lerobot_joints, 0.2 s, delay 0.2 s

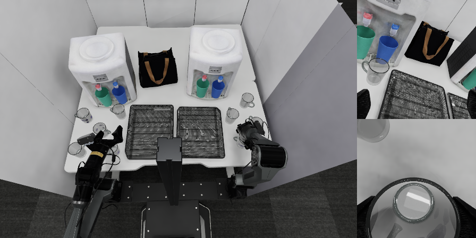R joints -5 87 -33 -33 35 93, 238 -393 84, 14 -31 -94, -95 -31 -4, 71. L joints -7 20 -23 -1 24 -26, 206 277 300, 94 -14 -32, 1 -90 44, 100. Camera -162 -4 1091, 47 -2 -88, -3 -100 1
{"right_j1.pos": -4.6, "right_j2.pos": 86.6, "right_j3.pos": -33.2, "right_j4.pos": -32.9, "right_j5.pos": 34.6, "right_j6.pos": 93.5, "right_grip.pos": 72, "left_j1.pos": -7.4, "left_j2.pos": 19.8, "left_j3.pos": -22.7, "left_j4.pos": -1.1, "left_j5.pos": 24.1, "left_j6.pos": -25.8, "left_grip.pos": 100}

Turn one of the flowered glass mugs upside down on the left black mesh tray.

{"right_j1.pos": 7.7, "right_j2.pos": 70.3, "right_j3.pos": -24.4, "right_j4.pos": -28.3, "right_j5.pos": 12.9, "right_j6.pos": 90.9, "right_grip.pos": 30, "left_j1.pos": -22.3, "left_j2.pos": 37.3, "left_j3.pos": -17.2, "left_j4.pos": -7.6, "left_j5.pos": -8.8, "left_j6.pos": -37.0, "left_grip.pos": 100}
